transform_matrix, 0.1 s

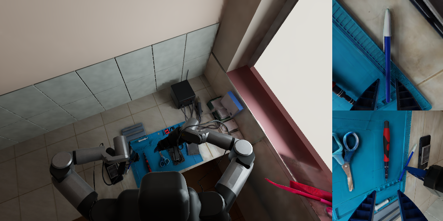R 307 7 110, -22 60 -77, -26 72 64, 31. L 285 175 27, 0 0 -100, 34 94 0, 23. Camera 75 -42 1254, 39 -1 -92, -5 -100 -1
right matrix: -0.940 -0.263 -0.219 0.307 -0.342 0.722 0.601 0.007 0.000 0.639 -0.769 0.110; gripper: 0.031
left matrix: -0.941 0.337 0.002 0.285 0.337 0.941 -0.004 0.175 -0.003 -0.003 -1.000 0.027; gripper: 0.023

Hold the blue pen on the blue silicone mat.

right matrix: -0.939 -0.264 -0.219 0.307 -0.343 0.722 0.601 0.007 0.000 0.639 -0.769 0.110; gripper: 0.030
left matrix: -0.941 0.338 0.002 0.285 0.338 0.941 -0.003 0.175 -0.002 -0.002 -1.000 0.023; gripper: 0.022
